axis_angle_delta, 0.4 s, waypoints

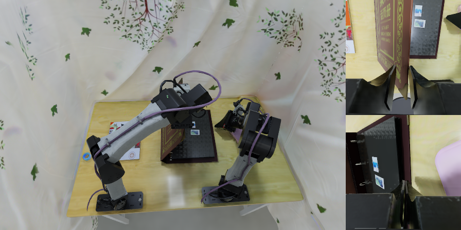R 339 -258 38, 59 52 -61, -9 -71 -70, 2. L 220 -56 277, 56 -6 -82, -4 -100 4, 23. Camera -169 -17 908, 56 -1 -83, -6 -100 -3

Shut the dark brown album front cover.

right position: 0.7 3.8 11.7; rotation: 0.91 -0.21 -0.35 9.1; gripper: 3.1
left gripper: 2.3
